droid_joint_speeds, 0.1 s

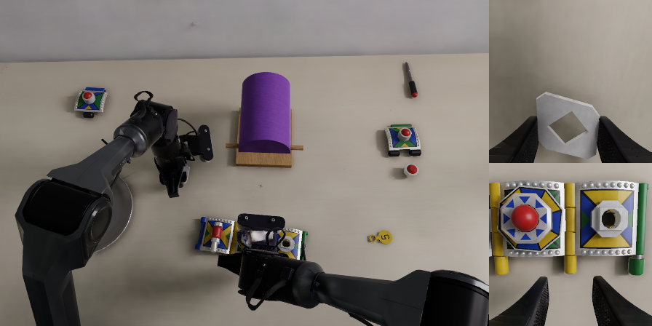R joints 62 106 -60 -20 48 90, 171 -18 67, 25 -5 -97, -14 -99 1, 35. L joints -18 123 -84 -2 59 64, 376 176 38, -4 0 -100, -99 -16 4, 45. Camera 10 -1 872, 43 3 -90, 1 -100 -3

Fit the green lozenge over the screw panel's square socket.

[0.00, 0.00, 0.00, 0.00, 0.00, 0.00, 0.65, 0.01, 0.02, -0.06, -0.02, 0.07, 0.01, 1.00]
